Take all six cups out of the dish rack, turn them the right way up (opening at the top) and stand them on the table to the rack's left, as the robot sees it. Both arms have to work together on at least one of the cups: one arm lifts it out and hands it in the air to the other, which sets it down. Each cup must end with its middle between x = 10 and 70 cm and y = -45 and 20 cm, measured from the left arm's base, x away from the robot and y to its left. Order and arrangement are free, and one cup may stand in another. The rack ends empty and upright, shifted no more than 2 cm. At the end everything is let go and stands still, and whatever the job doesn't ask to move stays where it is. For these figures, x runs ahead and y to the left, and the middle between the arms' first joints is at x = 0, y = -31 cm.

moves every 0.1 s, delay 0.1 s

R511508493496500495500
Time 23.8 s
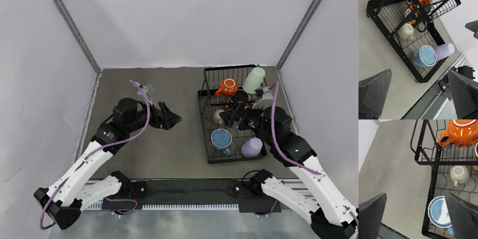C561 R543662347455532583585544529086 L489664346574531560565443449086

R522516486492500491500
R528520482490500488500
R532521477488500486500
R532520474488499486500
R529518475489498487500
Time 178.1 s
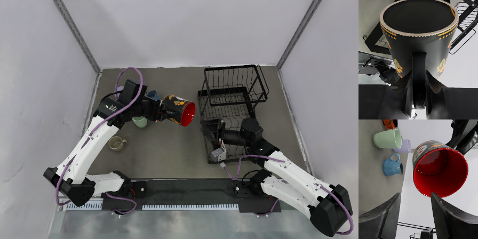C561 R515679340403513520490402518043 L487665351551573545529436571013

L501496503
L500494501
L499496500
L498498499
L498498499
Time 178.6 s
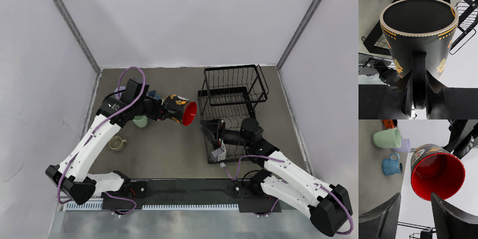C561 R515679340403513520490402517043 L488665352552572546529435570013

L498498499
L498498499
L499498498
L499498498
L499498498
L499498498
L499498498
L499499498
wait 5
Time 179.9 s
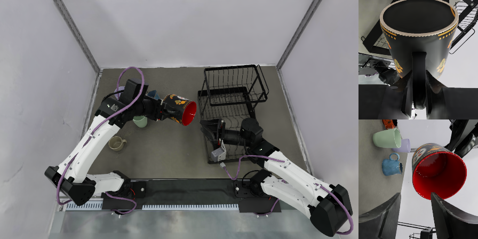C561 R515679340403513520490402517043 L487665351552572546529434570013

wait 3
R497500497499499500500 L507495497501502499490
R494500495498498500500 L515491492503504498490
R491500492498497500500 L520489488504506497490
R491499492498497501500 L523487485504508496490
R493500494497498500500 L521487487504507496490
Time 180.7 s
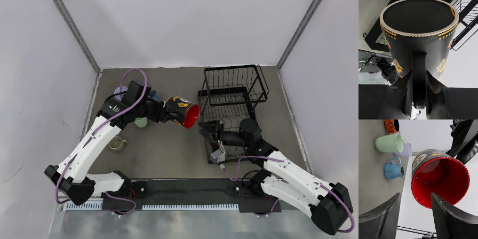C561 R513680338402514516489402518043 L491665348555572543532435568013

R494500497 L518487491504505495490
R495501499498500500500 L517487493503505495490
R497500501 L513488497503503496490
R498499501499500500500 L510490498503502496490
R499499501 L509491497502502497490
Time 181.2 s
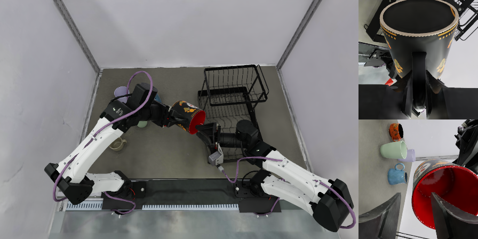C561 R511682336402515513487403520043 L495664343558572539537434566013

R498500500499500500500 L509492496502503497490
R497500499499499500500 L509494495501503498490
R497501499 L508495494501503498490
R498501499499499499500 L508496494501503499490
L506496496
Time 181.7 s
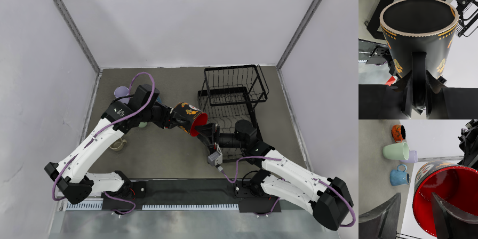C561 R510683335402517512486403521043 L497664341559571537539434565013

L505496498
L503496501
L503496501
L503496501
R500498501 L503496501
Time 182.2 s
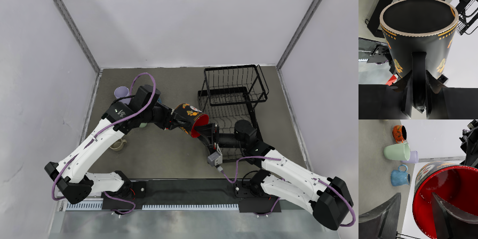C561 R510683335402517511486403521043 L498664340560571536539434564013

R500497501 L503496501
R499496501 L503496501
R500495501 L502496502
R500495501 L502496502
R499495501 L501497503
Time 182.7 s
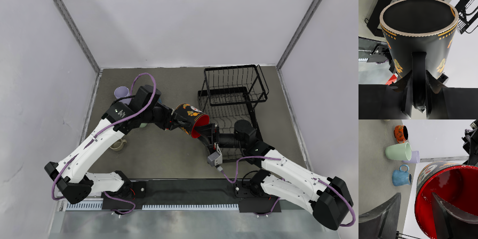C561 R510684335402518511485404522043 L498664340560571536539434564013

R500497501 L501499503
R500498500 L501500502
L501501502
L501501502
L501501502
hold
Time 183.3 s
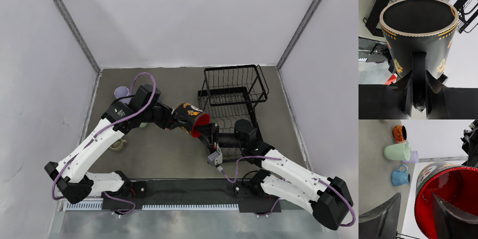C561 R510683335402517511485403521043 L498663340561571536539434564013

hold
hold
hold
hold
hold
R500499500500500501460
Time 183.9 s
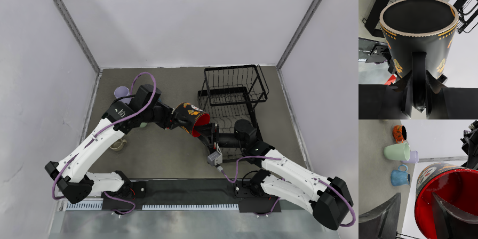C561 R510683335402517511485403521043 L499663340561571537539433564013

R500499500500500501460
R500500500500500501468
R500500500500500500494
R500501500500500500494
R500501500500501500494
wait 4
L499500499500500500540
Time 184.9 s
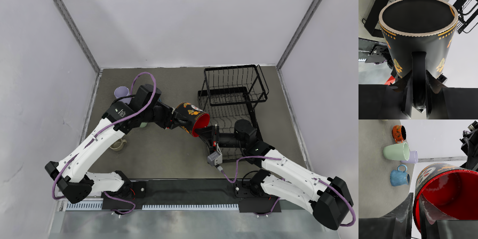C561 R510683335402517511486403521006 L499663340561570537539433564013

L499500499499500500540
L499501499499500500540
R499490502504499503494 L495512494496501504531
R498486501505498504494 L495513493495501504527
R498484502506498504494 L494514493495501505518
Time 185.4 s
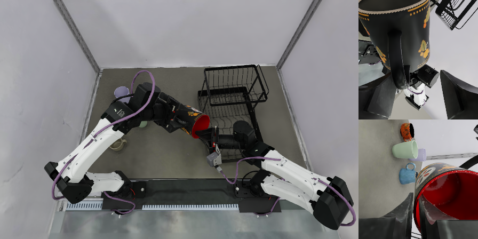C561 R511688335403522512482406528006 L500659342564566540535429561071

R497480502507498505494 L494516494495501506500
R497480502508498506494 L495517494495500506500
R496480501508498505494 L495515495495500505500
R497481501507498505494 L497513497497500504500
R506492511506499504494 L491510496496500505500
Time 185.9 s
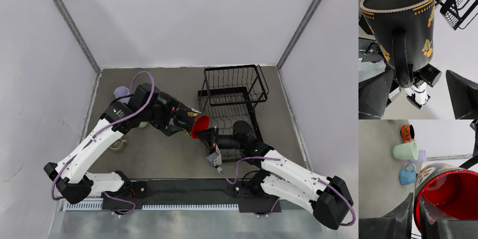C561 R510687334403521511483405526006 L499661340563568538537431562080

R516504520504499503494 L487508493496500506500
R508504527497502498494 L483506491495500506500
R496505526488504493494 L481501491496500506500
R481507517480503488494 L483491491498500503500
R478505515477504487494 L484484489
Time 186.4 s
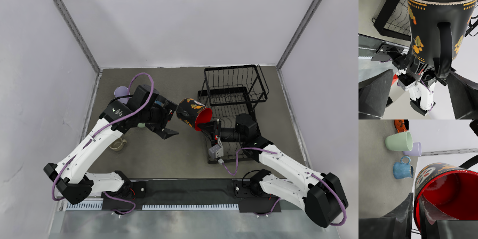C561 R513686343403519514485404524006 L495665338558574534541438567080

R482510518475509485494 L485482488
R486518519472512482494 L485483487
R488526517469513480494 L486482489
R488529514468513478494 L487482488
R490529511468514478494 L488483486
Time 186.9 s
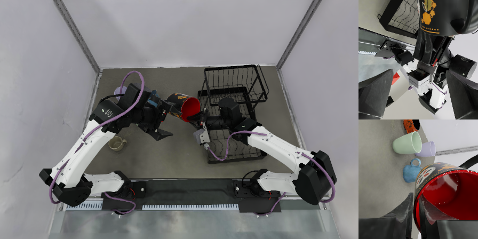C561 R502683350406533511475414544006 L490660335557576533542439567080

R491528509469514478494 L488484485501499499500
R493527507469514478494 L489485485
R495527506469514478494 L490486485501498500500
R496527504469514477494 L491486485
R498528501469514477494 L492487485
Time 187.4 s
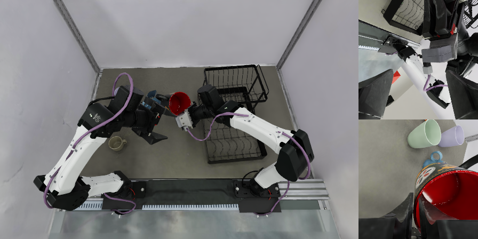C561 R493688358415553508466436569006 L486656330557575533542439567080

R501531497468514476494 L492487485502497499500
R504534493468514475494 L493485486503497497500
R508538491467514475494 L496485485503497497500
R512541489466514475494 L498486485503497497500
R517543486470512477494 L501488489503497497500
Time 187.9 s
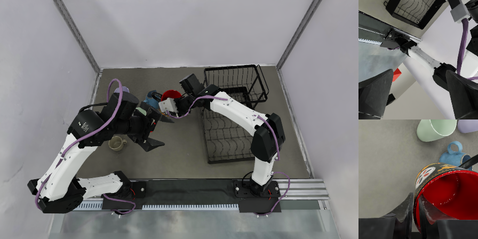C561 R484696366428569500467465588006 L484651321559574533542437565080

R521541483475510480494 L501491495502496497500
R524536481480508483494 L501491500502496497500
R524528481483507485494 L501492502502496497500
R521523483485506487494 L502493502502497498500
R521521484486506488494 L502493501502497498500
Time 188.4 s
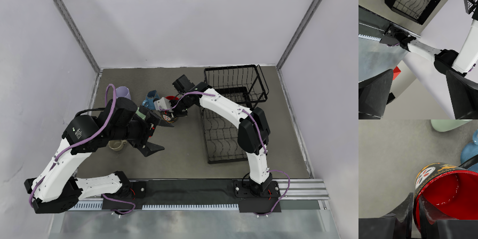C561 R483707366435576492469483594006 L484649317560572533541436565080

R520521484487505488494 L502493502502497498500
R520519485487505488494 L502492502502498497500
R520518485487505489494 L501492502502498497500
R520518485487505489494 L502492502503498497500
R520515485488505489494 L502492502503498497500
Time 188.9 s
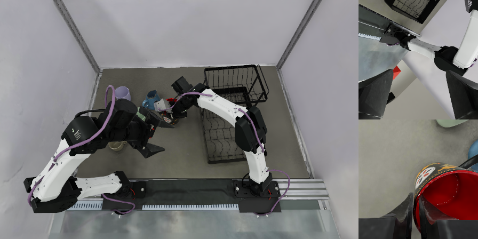C561 R483712366437577490470488594006 L484649316561572533541435564080

R519511484488505490494 L503493503502498498500
R519508484489505490494 L503494505502497498500
R519507484489505491494 L503494506502497498500
R518506484489504491494 L502494505502497498500
R518506484490504491494 L503494505502498498500
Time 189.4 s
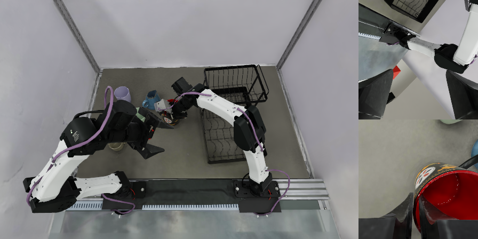C561 R484714367438578489471489595006 L484649316561572534541435564080

R518506484490504491494 L503494505502498498500
R518507483491503491494 L502495503
R517507484492502492494 L501496502
R515506486493501493494
R512504489495500494494
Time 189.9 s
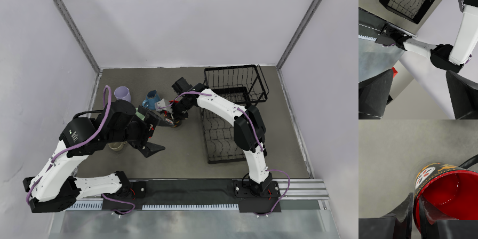C561 R485714365440579488474495596006 L484647317561570537538433564080

R509503492496500496494
R506502494498499497494
R503500497
hold
hold
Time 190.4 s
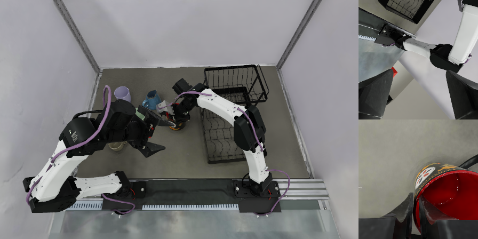C561 R489715362444581484474501597006 L485647317562569537538433564080

R499498501
R498498501
R499498501
R499499501
R499499501
R499498501
R499498501
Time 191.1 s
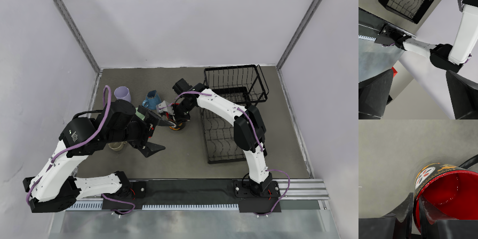C561 R489715362444582484473501596006 L485647317562569537538433564080

R499499501
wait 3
R499504499
R499508498499501499494
R499510497
R500513497
R501516497
R501516497
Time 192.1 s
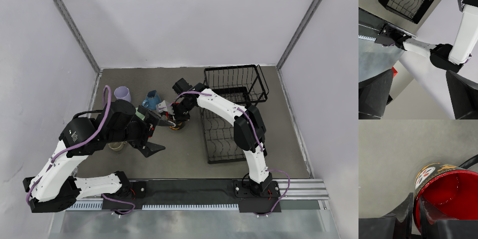C561 R488715363444581485473499596006 L485647317562569537538433563080

R500514497
R496510499500502500494
R496509500
R497510499
R499510497
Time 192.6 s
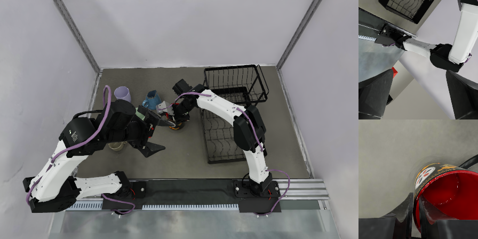C561 R488717363443581486473498596006 L485647317562569537538433563080

R500511496498501498494
R500511495497501498494
R500511495497501498494
R500511495497501498494
R500510495
R500508496
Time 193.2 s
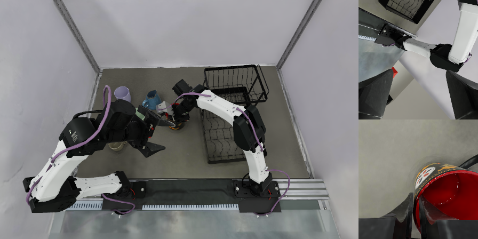C561 R488717364443581486474498597006 L485647317562569537538433563080

R499505499
R499503501
R500503501
R500502500
R500502500
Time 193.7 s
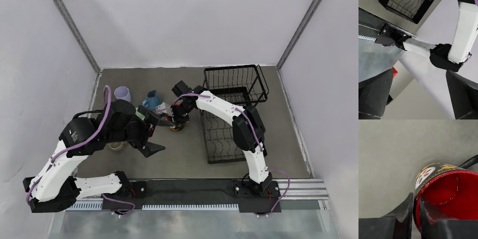C561 R488718363444581485474500597006 L485647317562570537538433563080

R500502500
R501502500
R501502500
R500502500
R501502500
R501502500
R501502499
R501502499
R501502499
R501502499
hold
R500500500500500501540
R499499500500499501540
R500498499500500501535
R502498497
R504480495
R505463493
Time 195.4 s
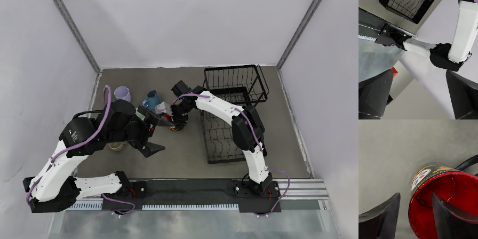C561 R486719364442581487474497597045 L484647317562570537538433563080

R506450492
R509446489496499497500
R511448487497499498500
R511450487499500500500
R510469488499500500500
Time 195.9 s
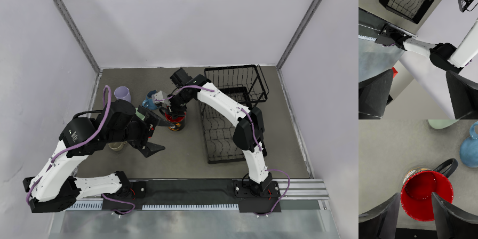C561 R483699367438578492475490596045 L484647317562570537538433563080

R509482489500500500500
R506486492501500502500
R504485494503500503500
R503483496504500504500
R502480497505500505500
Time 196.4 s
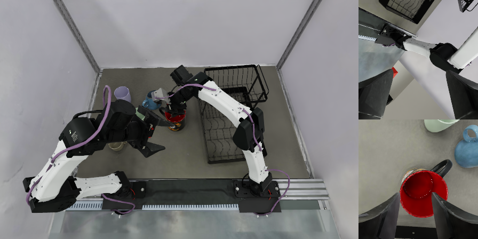C561 R483697368437577493475488596045 L484647317562570537538433563080

R503478496505500505500
R505478494504500504500
R507480493503500503500
R507482492502500502500
R508483491
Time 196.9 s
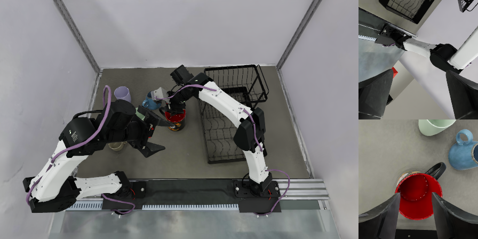C561 R481696369434575495475484596045 L484647317562570537538433563080

R509483491
R508484491
R506487493
R504495495
R502503497
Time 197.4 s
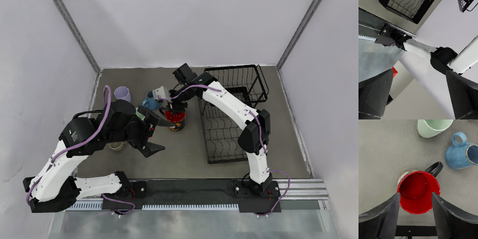C561 R483690368432573498476481595045 L484647317562570537538433563080

R501509498498500498500
R501509498
R500508499
R499503500
R498501501
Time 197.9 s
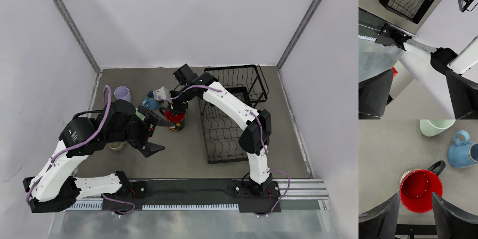C561 R484691367433574497476482595045 L484647317562570537538433563080

R498501501
R498501501
R498501501
R498501501
R499501501
R499501501
R499501502
R499501502
R499501502
R499501502
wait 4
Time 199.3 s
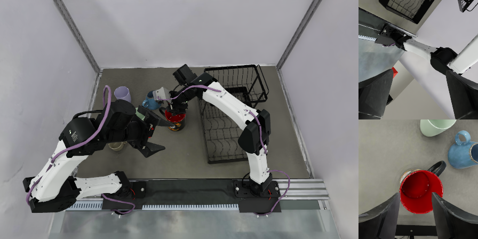C561 R484692367433574496476482595045 L484647317562570537538433563080

hold
hold
hold
hold
hold
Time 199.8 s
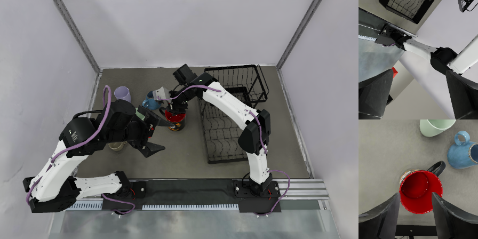C561 R483691367433574497476482595045 L484647317562570537538433563080

hold
hold
hold
hold
hold
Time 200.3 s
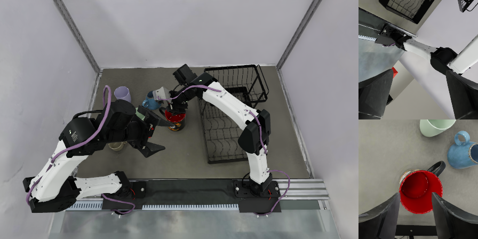C561 R483691367433574497476482595045 L484647317562570537538433563080

hold
hold
hold
hold
hold
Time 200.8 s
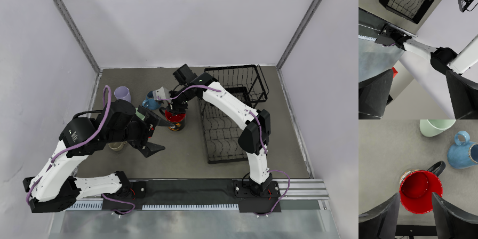C561 R483691367433574497476482595045 L484647317562570537538433563080

done
